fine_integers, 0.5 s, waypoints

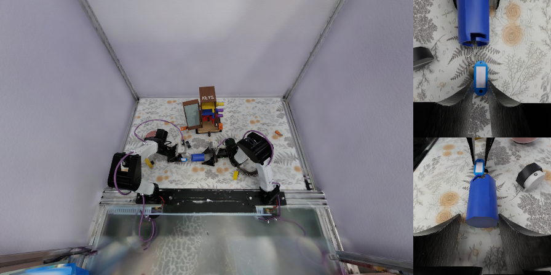R 234 41 20, -8 99 -13, 100 8 -1, 65. L 222 178 36, 1 -72 -69, -100 -3 1, 22. Camera -173 -1 957, 51 2 -86, 1 -100 -2
23361,4146,2048,-12487,-13404,-10872,6500,22198,17790,3581,17771,-17139,7424,2197

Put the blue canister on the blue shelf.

23796,4129,1953,-12749,-13333,-11017,6574,22460,17016,3708,17933,-17119,7455,0
